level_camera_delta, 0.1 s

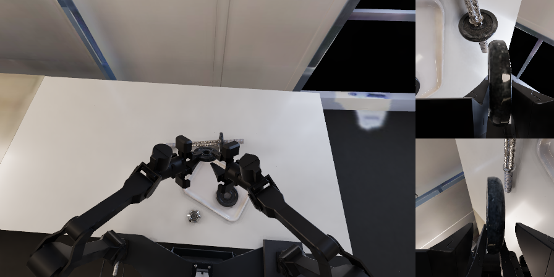R 32 719 258, -66 44 61, -6 78 -62, 42. L -21 729 270, 74 47 49, 6 -77 64, 13. Camera 914, 1 90 43, 100 -1 0

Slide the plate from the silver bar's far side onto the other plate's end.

R496501503500500500501 L500500500500500500487
